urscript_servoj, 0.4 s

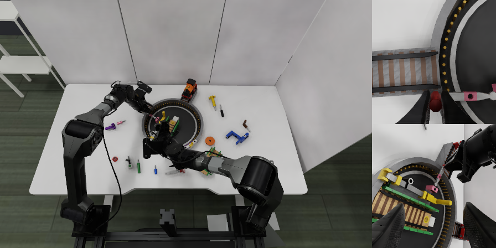R joints 61 103 -63 -78 26 25, 302 62 167, 69 41 -60, 65 1 76, 59. L joints -15 124 -97 -9 46 27, 483 150 72, 28 -21 -94, -59 -81 1, 10. Camera -106 -36 939, 51 -2 -86, 1 -100 3
servoj([1.0660, 1.7988, -1.0911, -1.3596, 0.4599, 0.4397]) # right
rq_move(103) # right
servoj([-0.2655, 2.1706, -1.6856, -0.1563, 0.8070, 0.4650]) # left
rq_move(229) # left

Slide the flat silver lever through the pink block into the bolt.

rq_move(102) # right
servoj([-0.2724, 2.1656, -1.6754, -0.1567, 0.7978, 0.4616]) # left
rq_move(255) # left
